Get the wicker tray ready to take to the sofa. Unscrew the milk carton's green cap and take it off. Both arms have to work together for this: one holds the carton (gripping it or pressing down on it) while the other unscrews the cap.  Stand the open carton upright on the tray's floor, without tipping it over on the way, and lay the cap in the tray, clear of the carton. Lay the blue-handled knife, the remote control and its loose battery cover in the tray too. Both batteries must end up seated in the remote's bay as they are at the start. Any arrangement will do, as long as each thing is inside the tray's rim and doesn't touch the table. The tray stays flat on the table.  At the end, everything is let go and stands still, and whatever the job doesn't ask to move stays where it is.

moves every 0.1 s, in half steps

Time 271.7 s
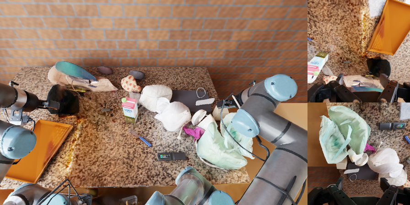C550 R596639364501588547400501499087 L387638360498587548400498499087

R497502510500496500500
R485504539502486501500
R463512583506468502500
R428522634509448505500
R382540682512428507500
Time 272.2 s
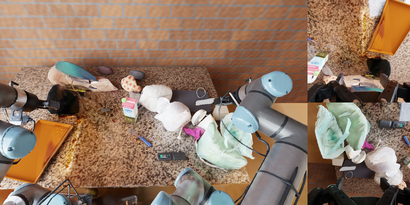C550 R592640373495587549401500488087 L387638360498587548400498499087

R326562719514410508500
R348556678512426507500
R296578686514416508500
R341560632511438506500
R280586640511426509500
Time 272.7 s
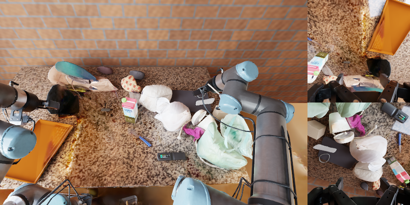C550 R568650401471583547414499450087 L387638360498587548400498499087

R326568602508444506500
R258598607510430510500
R307578577507446508500
R242608572510432510500
R298586547508448509500
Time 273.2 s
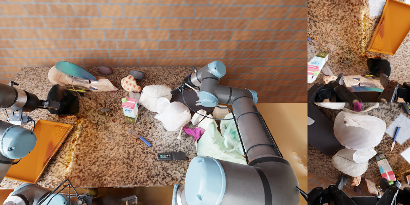C550 R537662415454580538434498425087 L387638360498587548400498499087

R242612534510436510500
R302588520507452508500
R261608503508442509500
R246618484507440511500
R294596481505452509500
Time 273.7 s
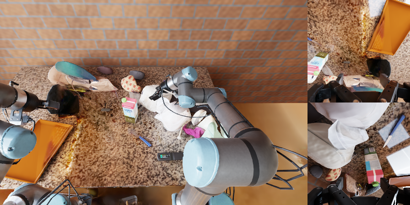C550 R502678418440576526459499409087 L387638360498587548400498499087

R305592469505456509500
R351572470505466507500
R396552477503476505500
R436532485502486504500
R463518492502492501500
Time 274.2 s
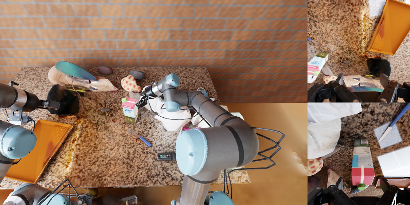C550 R481688414434573517475500403087 L387638360498587548400498499087

R482508496
R491504498
R496502499
hold
hold
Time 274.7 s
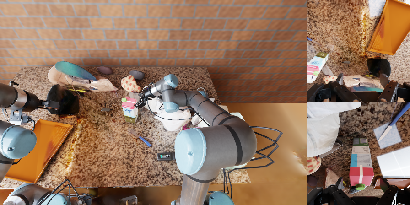C550 R480689414434573516476500403087 L387638360498587548400498499087

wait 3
L505500507499502502500
L522502527495508503500
L547504557488518506500
L580512596480530510500
L613524632473542512500
L649542663466552514500
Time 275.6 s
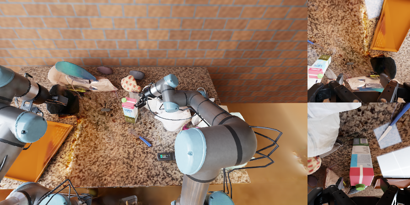C550 R480689414434573516476500403087 L396640370500591542401495510087

L679566686462560516500
L648558649470548512500
L665582655467552512500
L681606655465556513500
L647590620471544511500
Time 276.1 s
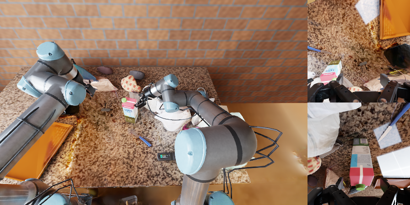C550 R480689414434573516476500403087 L420650395502597525408492538087

L666614625470550509500
L674634621467550510500
L640612594474540507500
L648626590474542507500
L641630580475538506500
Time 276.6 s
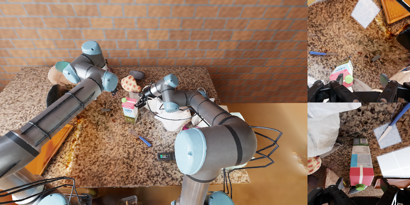C550 R480689414434573516476500403087 L443667411502600510419496559087

L632626568478536506500
L606606553482530504500
L572574534488520503500
L544546519492512501500
L524524509496506502500
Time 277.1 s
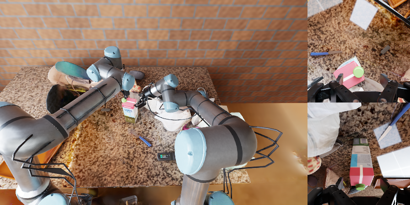C550 R480689414434573516476500403087 L457681419500600501428499569087

L512512504
L506506502
L504504501
hold
hold
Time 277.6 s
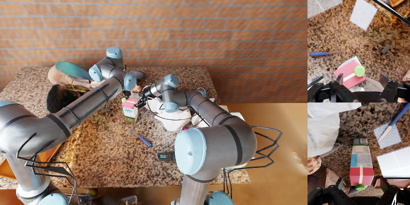C550 R480689414434573516476500403087 L459683419500600500429500570087

hold
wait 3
R493508502 L499504502500500500467
R486516504 L499510502500500500467
R479524507 L499516502500500500467
R477532507 L498522499
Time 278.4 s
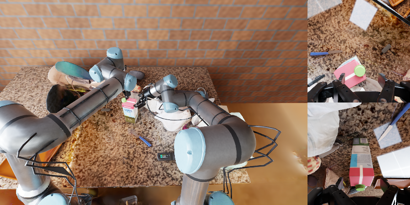C550 R478690414434573517476500403087 L459683419500600500429500570073

R479526507 L498520499498500499475
R481526505 L498520499498500499489
R482526506 L498518499
R483524505 L498518499
R485524506 L498518499
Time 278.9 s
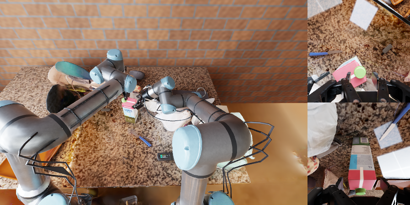C550 R476693415434573517476500403087 L459686419500600500429500571055

R486522504 L498518499
R486522504 L500516500
R489518504 L500514500
R489518504 L500514500
R492516504 L498512499
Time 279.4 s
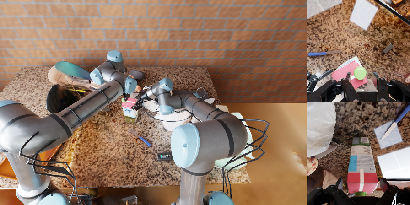C550 R474696415434573517476500403087 L459688419500600500429500571055

R492516504 L498512499
R492516504 L498512499
R493516502 L498512499
R495512503 L500510500
R496512502 L500510500
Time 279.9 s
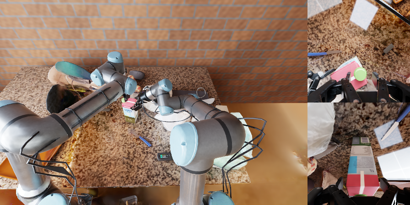C550 R473698416434573517476500403087 L459689419500600500429500571055

R496510502 L500508500
R496510502 L498508499
R496512502 L498508499
R497512500 L498508499
R497512500 L498508499
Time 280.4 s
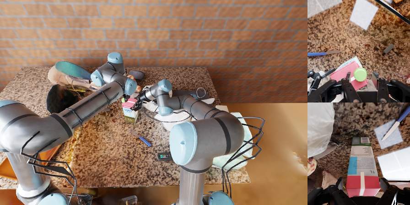C550 R472699416434573517476500403087 L459690419500600500429500571055

R497512500 L500508500
R497512500 L500508500
R499510502 L500508500
R499510502 L498508499
R499510502 L498508499
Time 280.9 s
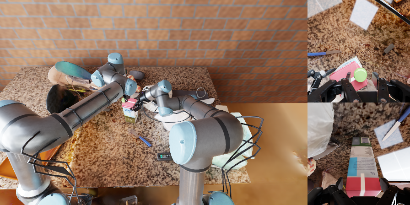C550 R472700416434573517476500403087 L459691419500600500429500571055

R499510502 L498510499
R500510500 L498510499
R498510499 L498508499
R498508499500502500460 L500506500
R500506500500502500460 L500506500
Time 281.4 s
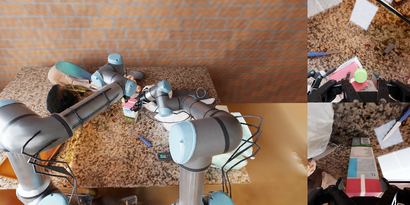C550 R472701416434573517476500403087 L459692419500600500429500571055

R500506500500502500460 L500504500
R500506500
R500506500498500499460
R501506498497500500466
R501506498497500500466
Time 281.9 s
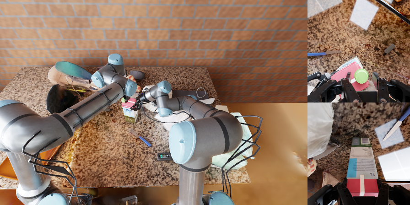C550 R472701416434573518475501403064 L459692419500600500429500570055

R501506498498500499466
R501506498
R501506498
R501506498
R501506498
R501506498
R501506498
R501506498
R501506498
R501506498
R501506498
R501506498
R501506498 L499500502502500501489
R501506498 L500500503502500501489
R501506498 L500500503502500501485
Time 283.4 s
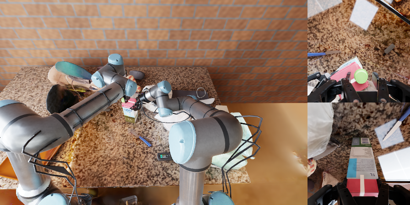C550 R472701416434573518475501403064 L458692419500600500429500571052

R501506498 L502500501500500500485
R501506498 L502500501500500500489
R501506498
R501506498
R501506498
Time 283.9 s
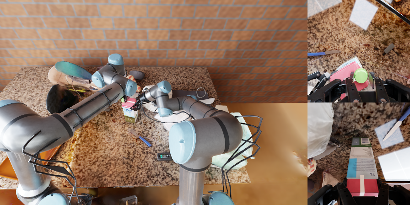C550 R472701416434573518475501403064 L458692420500600500429500571040

R501506498
R501506498
R501506498
R501506498
R501506498
R501506498
R501506498
R501506498
R501506498
R501506498
R501506498 L500500500500500500460
R501506498 L500500500500500500460
R501506498 L500500500500500500460
R501506498
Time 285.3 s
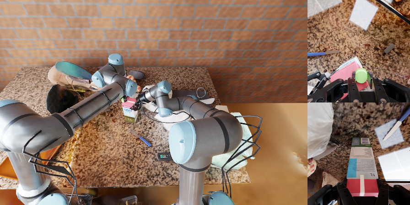C550 R472701416434573518475501403064 L459692419500600500429500571031

R501506498 L500500500500500500468
R501506498 L497500500500500500470
R501506498 L497500500500500500470
R501506498 L497500500500500500470
R501506498
R501506498
R501506498
R501506498
R501506498
R501506498
R501506498
R501506498
R501506498 L500500500500458500490
R501506498 L500500500500414500490
R501506498 L500500500500374500490
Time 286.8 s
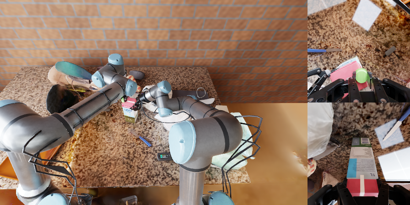C550 R471701416434573518475501403064 L459692419500600500420500560030

R501506498 L500500500500348500490
R501506498 L500500500500334500490
R501506498 L500500500500328500490
R501506498 L500498500500326500490
R501504498 L500498500500324500490
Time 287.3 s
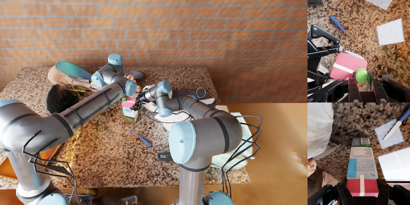C550 R471701416434573518475501403064 L459692419500600500402500481030

R501504498 L500496500500348500490
R501504498 L500496500500372500490
R501504498 L500494500500394500490
R501504498 L500492500500410500490
R501504498 L500492500500420500490
